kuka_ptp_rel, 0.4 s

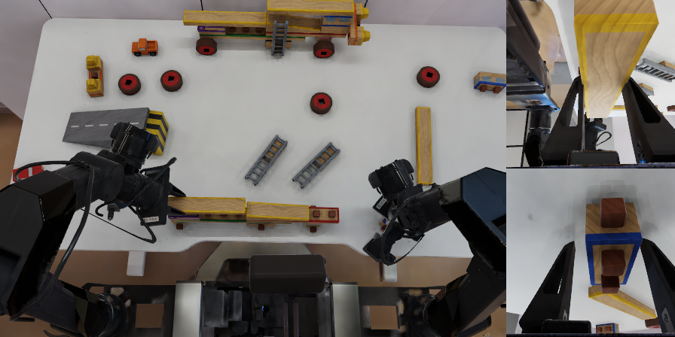R joints 24 107 -22 -1 -13 -116, 207 -279 22, 20 -16 -97, 65 76 0, 55. L joints -20 97 -42 22 -27 -114, 208 172 115, 0 -50 -87, 100 -1 1, 31. Camera -1 33 954, 32 0 -95, 0 -100 0

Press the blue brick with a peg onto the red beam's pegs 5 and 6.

R: PTP_REL {A1 0.03, A2 0.17, A3 -0.30, A4 0.33, A5 0.08, A6 0.07}
R: GRIP(15.2)
L: PTP_REL {A1 -0.04, A2 0.82, A3 1.20, A4 -1.98, A5 0.02, A6 -0.04}
L: GRIP(0.0)
